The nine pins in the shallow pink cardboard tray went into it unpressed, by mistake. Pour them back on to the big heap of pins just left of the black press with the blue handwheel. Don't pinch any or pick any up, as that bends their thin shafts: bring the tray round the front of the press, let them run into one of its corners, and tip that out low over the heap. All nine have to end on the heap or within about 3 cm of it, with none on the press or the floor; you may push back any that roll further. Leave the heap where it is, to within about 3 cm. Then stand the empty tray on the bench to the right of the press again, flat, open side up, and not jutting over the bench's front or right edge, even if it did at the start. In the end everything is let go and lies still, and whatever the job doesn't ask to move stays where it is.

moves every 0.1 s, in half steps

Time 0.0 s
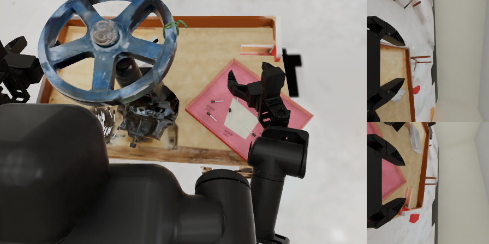C569 R531697368473530592596505527094e524686230 L394661373515528595599502484095e380690253

R508500495496496498460
R514502493494492494460
R527500488489484491460e578474498
R533502484485480489460e594466501
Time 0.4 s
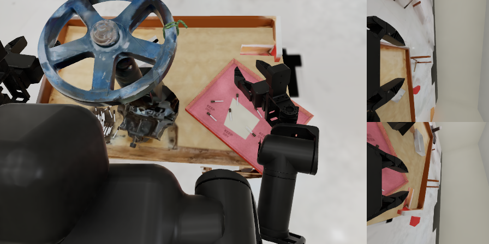C569 R532697366467534588594504533060e530684231 L394661373515528595599502484095e380690253

R547508479483478485470
R542512477483476485480
R546514477481476485489
R546516477481478485500
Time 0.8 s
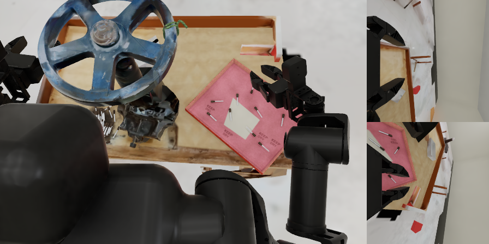C569 R541699361456550575586499551031e549675233 L394661373515528595599502484095e380690253

R547516479481478485500
R545518479483476485500
R529512488489486491500
R523512490489490493500
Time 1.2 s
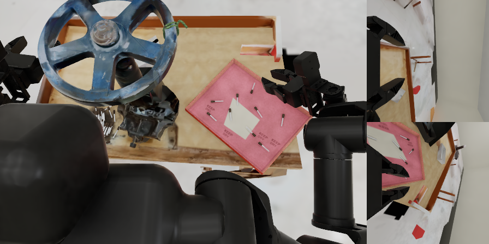C569 R548701357451561563578498562030e559667236 L394661373515528595599502484095e380690253

R519514489489486493500
R525512490491486493500
R517512491492490495500
R516510493494492494500
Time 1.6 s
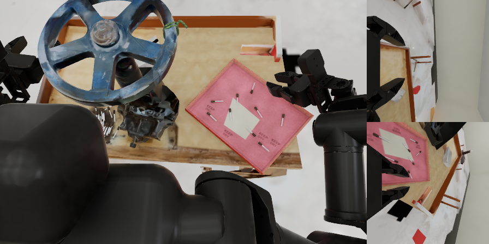C569 R552703356449566556573499568030e563663238 L394661373515528595599502484095e380690253

R512508495494492496500
R512508493494494496500
R512506493496494496500
R512508493496492496500
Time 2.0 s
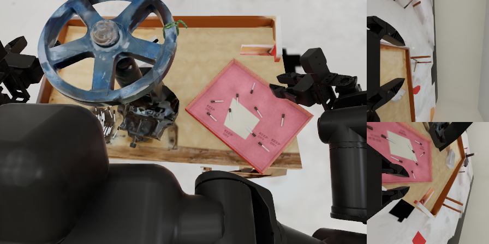C569 R554704354449569551570500571030e566660240 L394661373515528595599502484095e380690253

R510508495496496496500
R504502500
hold
hold
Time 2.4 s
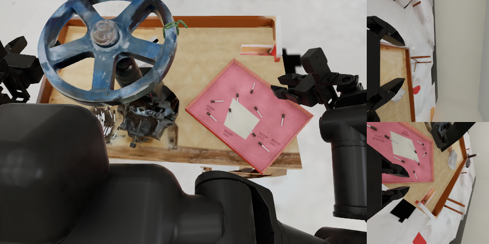C569 R555705354449571549569500573030e567659241 L394661373515528595599502484095e380690253

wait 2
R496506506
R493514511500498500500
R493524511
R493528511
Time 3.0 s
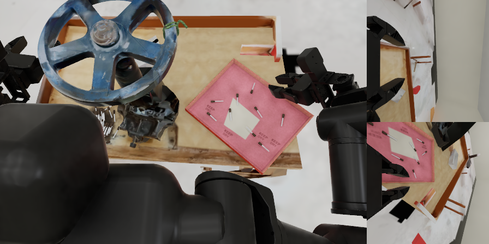C569 R554708356448571548568500573030e566660243 L394661373515528595599502484095e379690253

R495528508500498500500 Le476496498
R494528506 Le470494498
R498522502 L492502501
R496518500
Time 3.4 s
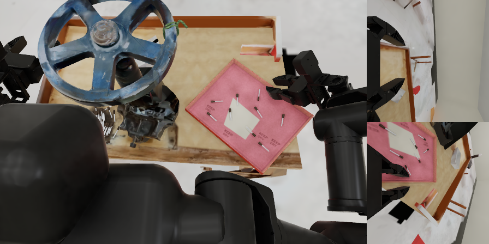C569 R553713357448571548567499574030e566661244 L394661373515528595599502484095e376689253

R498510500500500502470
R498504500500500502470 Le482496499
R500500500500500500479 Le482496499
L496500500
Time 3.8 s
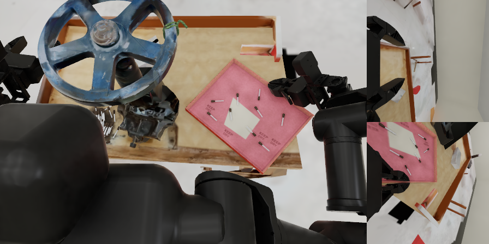C569 R553714357448571548567500574003e565661244 L394661373515528595599502484095e375689253

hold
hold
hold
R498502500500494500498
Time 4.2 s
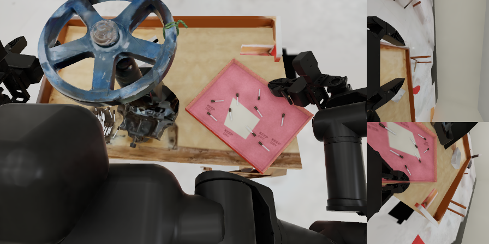C569 R553714357447571547567500575003e566661245 L394661373515528595599502484095e374689253

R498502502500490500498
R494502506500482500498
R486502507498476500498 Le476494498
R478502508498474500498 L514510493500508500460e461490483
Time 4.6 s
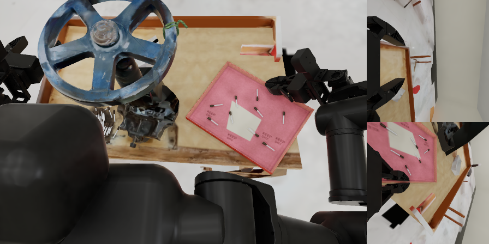C569 R550714358441571539556500583003e567660250 L395661373516528595598502482093e372688252

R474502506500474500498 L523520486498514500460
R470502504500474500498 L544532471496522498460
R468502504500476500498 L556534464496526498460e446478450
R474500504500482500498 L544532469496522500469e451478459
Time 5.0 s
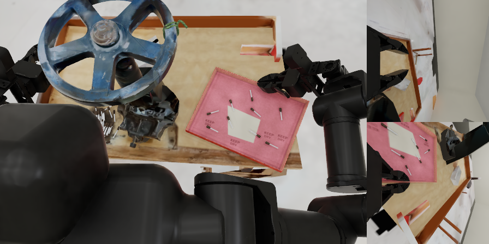C569 R544714359435570529540500592003e566659257 L403666367531529591595501468045e364685244

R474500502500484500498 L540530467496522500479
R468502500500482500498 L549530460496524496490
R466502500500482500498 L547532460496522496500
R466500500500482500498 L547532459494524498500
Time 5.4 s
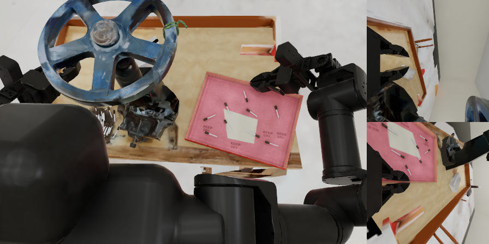C569 R539714359432571520529500596003e565660261 L412671360546530584588499452030e358681237

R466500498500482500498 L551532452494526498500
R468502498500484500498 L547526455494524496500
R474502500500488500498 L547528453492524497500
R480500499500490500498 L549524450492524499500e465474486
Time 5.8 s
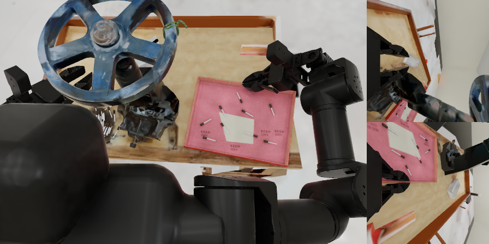C569 R533714358431571513519500598003e564660265 L422677351560533573578497437030e353678233

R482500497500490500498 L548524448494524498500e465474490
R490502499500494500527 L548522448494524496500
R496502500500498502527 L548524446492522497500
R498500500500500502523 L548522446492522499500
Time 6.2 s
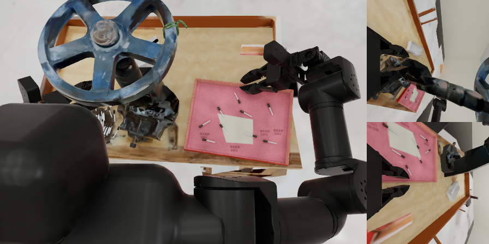C569 R531714358430571511516500599023e563661266 L432681340572535560566493425030e348674232

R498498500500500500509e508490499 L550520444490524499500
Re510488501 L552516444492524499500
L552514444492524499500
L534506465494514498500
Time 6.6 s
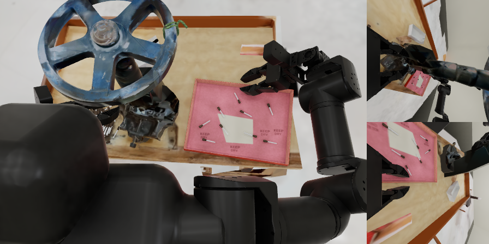C569 R531714358430571511515500599028e564659266 L441685330580538546553489416030e345672234

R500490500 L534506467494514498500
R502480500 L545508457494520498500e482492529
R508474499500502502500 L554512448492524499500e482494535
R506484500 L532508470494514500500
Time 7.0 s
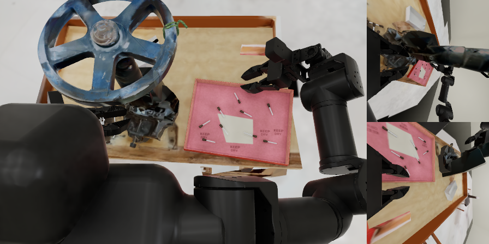C569 R532710358430570512516500599028e565658265 L449687322586540533542485410030e343671239

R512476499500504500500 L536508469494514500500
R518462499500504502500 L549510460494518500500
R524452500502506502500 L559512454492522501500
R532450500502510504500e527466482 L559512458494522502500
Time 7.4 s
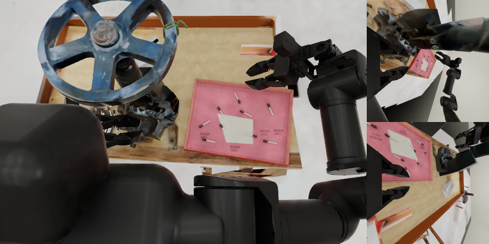C569 R534704358429569514519500598028e567656264 L457689315588542521531482407030e344673244

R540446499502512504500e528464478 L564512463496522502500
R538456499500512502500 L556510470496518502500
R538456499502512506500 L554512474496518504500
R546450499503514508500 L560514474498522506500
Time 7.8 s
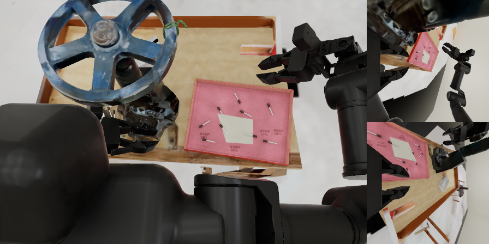C569 R542693358427565522528499596028e572651260 L470693308589546506516481403030e351678256

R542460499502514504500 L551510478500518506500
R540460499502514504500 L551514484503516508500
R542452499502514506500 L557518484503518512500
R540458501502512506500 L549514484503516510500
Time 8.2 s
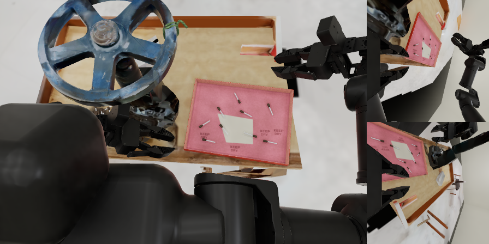C569 R550685358427562529537499593028e574647256 L479696305586551497507483402030e358681267

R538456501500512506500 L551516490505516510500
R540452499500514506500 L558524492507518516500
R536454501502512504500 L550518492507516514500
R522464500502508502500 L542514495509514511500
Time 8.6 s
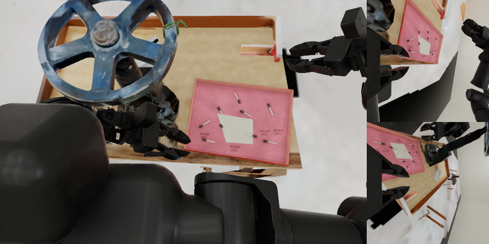C569 R558675358428559537545500589028e575645254 L490700303580560490496488401030e370680281

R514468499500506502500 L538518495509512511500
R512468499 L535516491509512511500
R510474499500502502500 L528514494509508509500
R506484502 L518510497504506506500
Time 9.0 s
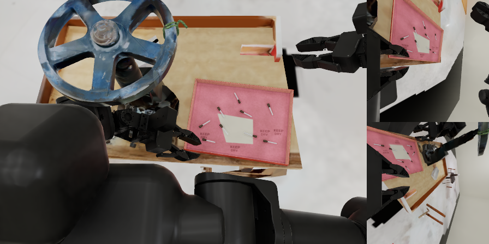C569 R560670358428557539547500588028e576643253 L496703302575565488489494401030e377678289

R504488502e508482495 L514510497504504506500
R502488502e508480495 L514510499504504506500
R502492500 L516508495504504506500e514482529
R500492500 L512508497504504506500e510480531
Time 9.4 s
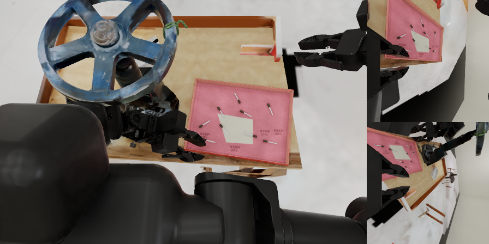C569 R561668358428557539548500588028e577641253 L499704302572569488487497401030e381676293

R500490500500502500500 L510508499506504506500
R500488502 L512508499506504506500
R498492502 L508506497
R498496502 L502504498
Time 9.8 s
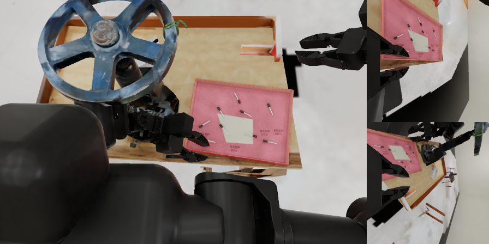C569 R561666358428557540548500587028e577641252 L501705302570571489484500401030e383675296

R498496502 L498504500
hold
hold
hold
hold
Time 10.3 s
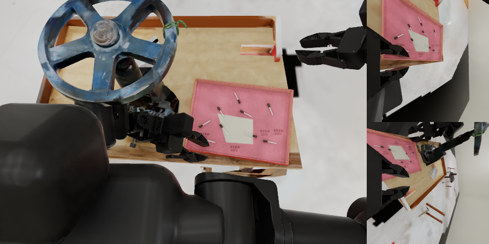C569 R561666358428557540548500587028e577640252 L501705302569571489484500401030e383674296

hold
hold
L502506500
L504512502500500498500
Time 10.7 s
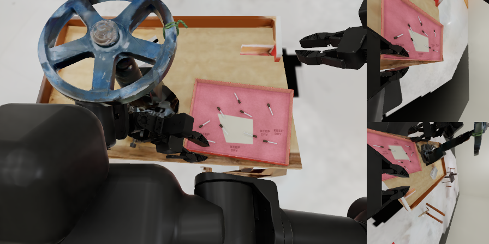C569 R561666358428557540548500587028e577640252 L502706302570571489484500401030e383674296

L502512504
L500514504498498498500
L502514502
L500514500
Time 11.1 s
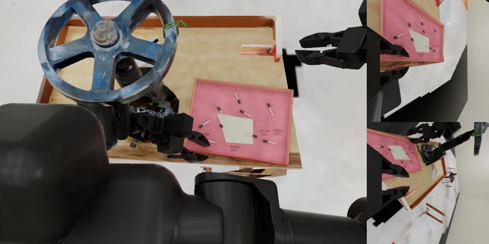C569 R561666358428557540548500587028e577640252 L502708303571570489485500401030e382675295

L500512498
L500514500e490494505
L500514500e490494507
L498514502
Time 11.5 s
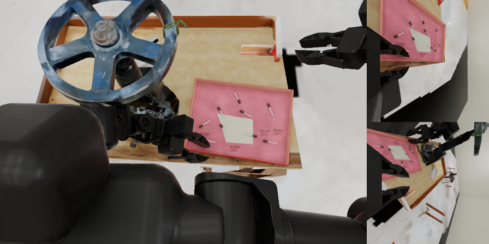C569 R561666358428557540548500587028e577640252 L502711303571570489485500401030e381674296

L500514500
L498512500
L498510498
L500512498
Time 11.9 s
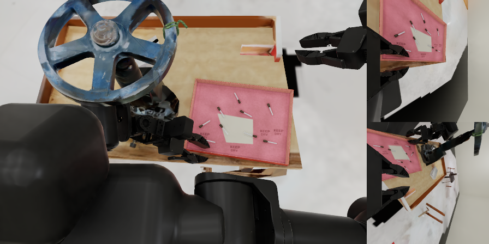C569 R561666358428557540548500587028e577640252 L502712303571570489485500401030e380674296

L500514500
L500514500
L500512500
L500512498
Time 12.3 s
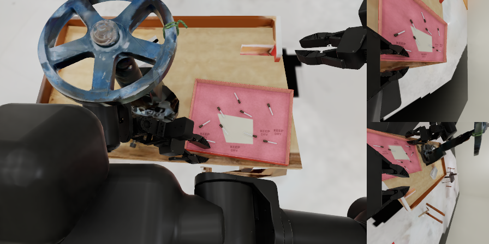C569 R561666358428557540548500587028e577640252 L502714303571569489485500401030e380675295

L498510498500500500470
L500500500500500500470
L500500500500500500478
L500502498500500500495
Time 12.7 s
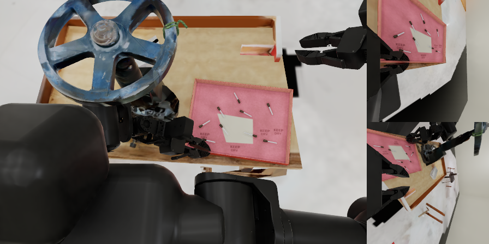C569 R561666358428557540548500587028e577640252 L503714304572569490485501401004e380675295

hold
L498504498
L498504498
L497498488502506500497
L495494480504512502497
L491488465506522502497
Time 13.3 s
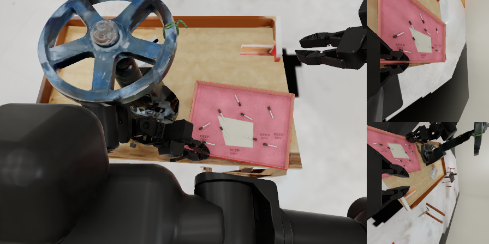C569 R561666358428557540548500587028e577640252 L502714302571569488482502402004e379674296

L489484459508528499497
L487480459512534499497
L487482463514534501498
L490482469516534503498
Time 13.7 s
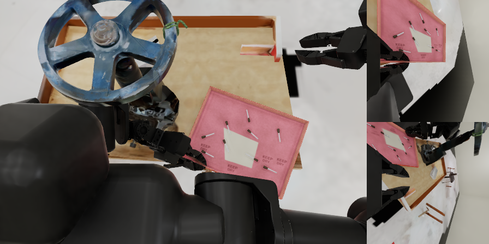C569 R561666358428557540548500587028e577640252 L499711293566572477458509410004e377667303

L488486473514534505498
L490486479517534507498
L493488484519534507498
L495488490519534509498
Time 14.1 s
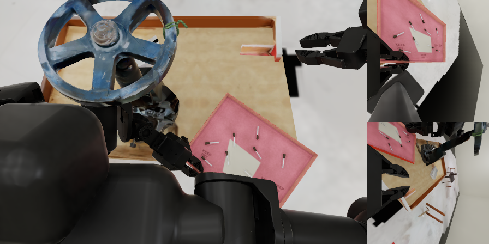C569 R561666358428557540548500587028e577640252 L496710288555578470437515424003e380658311

L496492498519532511498
L500492506521528509498
L503496512523526506498
L503498514518522503498
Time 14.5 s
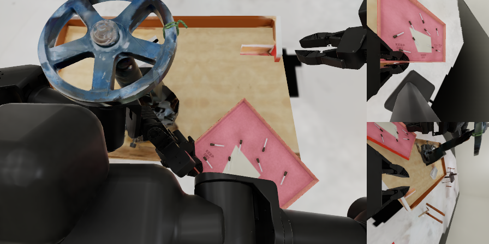C569 R561666358428557540548500587028e577640252 L496709289545585471423520440003e386649318

L505500514516516501498
L505502514514510501498
L505500508510510501498
L505500508508508499498
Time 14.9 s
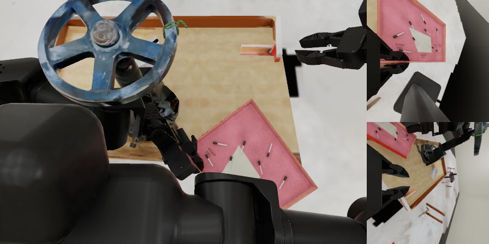C569 R561666358428557540548500587028e577640252 L496710291542587475418524447003e388645320

L507498508508506497498e504504498
L506498506506506498498e504506498
L506498502504506500498
L507498508506506500498
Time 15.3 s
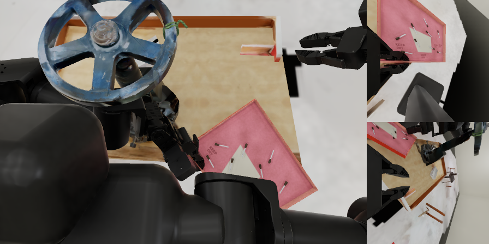C569 R561666358428557540548500587028e577640252 L497710292541588477417526451003e389645320

L506496506508506497498
L506498506508506497498
L506496504506508500498
L508496503506508500498
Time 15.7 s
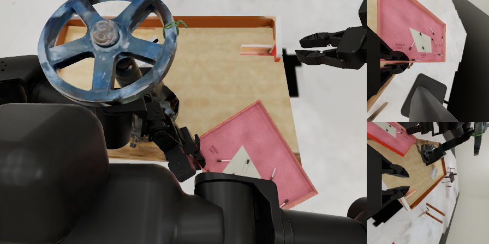C569 R561666358428557540548500587028e577640252 L498710293541589479415529456003e390643320

L508494505508506497498e504506498
L508494503506506498498e502510496
L508494499504506498498
L508492503506506498498
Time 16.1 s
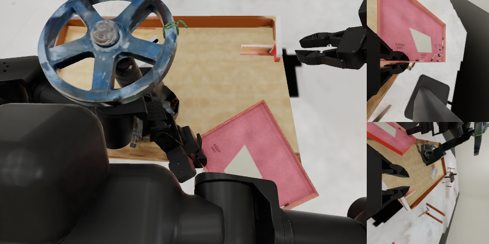C569 R561666358428557540548500587028e577640252 L499710295541589481414531461003e391644320

L510492501506508500498
L506494502504506500498
L504496502
hold
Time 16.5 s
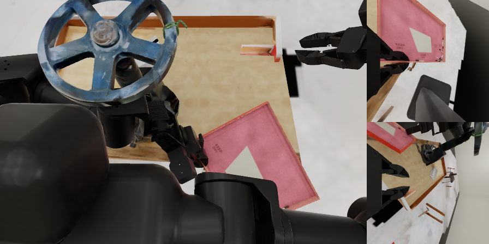C569 R561666358428557540548500587028e577640252 L500709295540590482412532465003e392642321

hold
L502496500
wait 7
L494504494498502504498
L485508489497504508498
L472514480499508514498
L462518477501512516498
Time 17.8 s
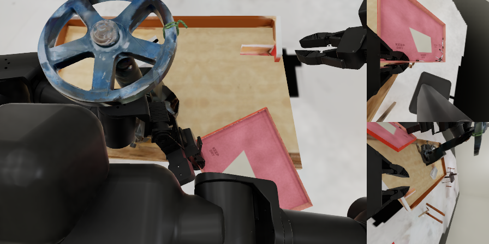C569 R561666358428557540548500587028e577640252 L496710292534592480409527468003e393641321

L460518477505514514498e500498500
L461516483507514512498e496502500
L475510488505508508498
L477510492504508506498
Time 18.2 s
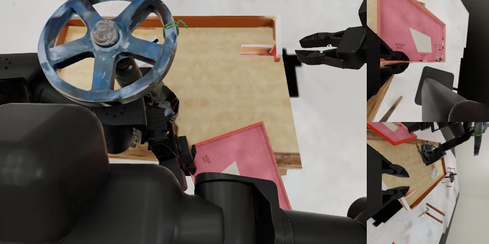C569 R561666358428557540548500587028e577640252 L490713290526595482405522477003e392640321

L477510494506508506498
L475510492506508506498
L486506495504506504498e496512496
L488504497502504504498e494516494
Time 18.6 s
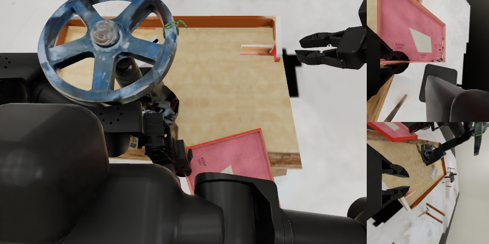C569 R561666358428557540548500587028e577640252 L487714289523596485404520482003e392640322

L487506493502504504498
L484506495504504504498
L482506495504506504498
L484506495502506504498e492510497
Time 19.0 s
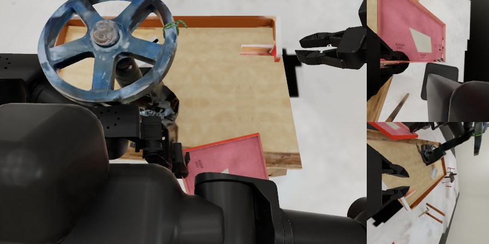C569 R561666358428557540548500587028e577640252 L484714288520597487403518486003e392640322

L488506499e494512494
L496504496
hold
hold
L514504493498498494498
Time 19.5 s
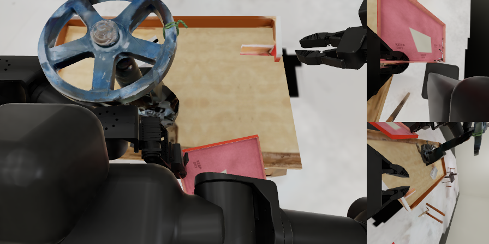C569 R561666358428557540548500587028e577640252 L484715288520597486403518487003e391642321

L529506488493496488498
L549506480489494481498
L563506477484492473498
L568506475482490471498e489568465
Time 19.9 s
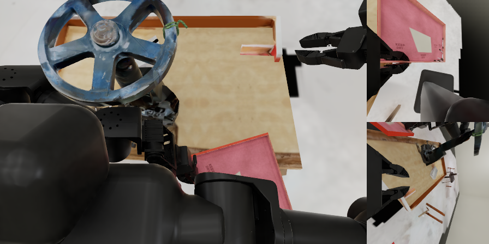C569 R561666358428557540548500587028e577640252 L495716284536591480407532481003e390649318

L566504475480488471498e489570461
L562498475478488472498
L555494482480488473498
L539494491484488479498
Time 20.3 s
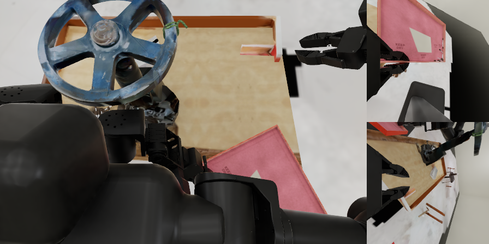C569 R561666358428557540548500587028e577640252 L506715280554580473416546470003e388659312

L528496494487492485498
L520496497489494489498
L514496499493494490498
L508496499493494492498e489522481
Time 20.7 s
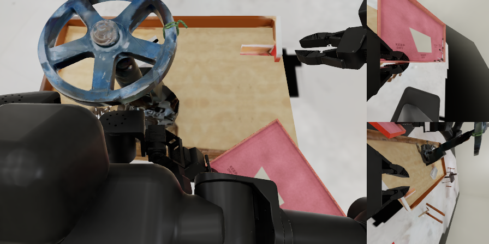C569 R561666358428557540548500587028e577640252 L511713279563572470423551462003e387663308

L508496499493496492498e489522481
L506498500493496492498
L504498504495496492498
L498498504497496492498
